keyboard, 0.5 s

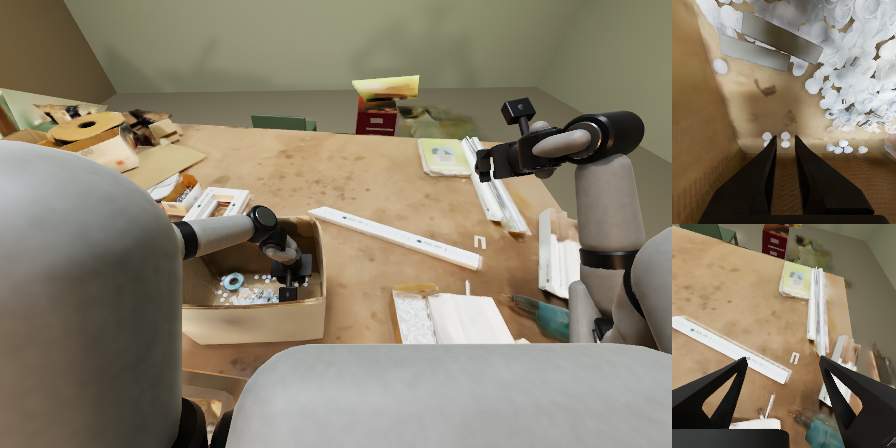R 366 315 492, 12 65 75, 98 -21 2, 89. L -114 626 379, -1 100 2, -100 -1 -4, 22. Base. Camera 659, 0 72 70, 100 0 0

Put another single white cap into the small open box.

L> r1 w3
